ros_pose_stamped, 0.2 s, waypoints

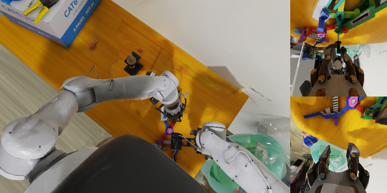R 343 -139 138, 0 0 -100, 83 55 0, 53. L 392 -15 106, -4 -49 -87, 99 -11 2, 10. Camera 182 20 1039, 19 16 -97, 63 -78 0
right_pose: {position: {x: 0.3434, y: -0.1392, z: 0.1375}, orientation: {x: -0.472, y: -0.882, z: -0.001, w: 0.000}}
right_gripper: {position: 0.0529}
left_pose: {position: {x: 0.3917, y: -0.0155, z: 0.1063}, orientation: {x: 0.721, y: 0.644, z: -0.184, w: 0.177}}
left_gripper: {position: 0.0105}

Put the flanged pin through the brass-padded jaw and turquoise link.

right_pose: {position: {x: 0.3435, y: -0.1390, z: 0.1375}, orientation: {x: -0.477, y: -0.879, z: -0.002, w: 0.001}}
right_gripper: {position: 0.0543}
left_pose: {position: {x: 0.3916, y: -0.0148, z: 0.1037}, orientation: {x: 0.721, y: 0.645, z: -0.184, w: 0.176}}
left_gripper: {position: 0.0051}
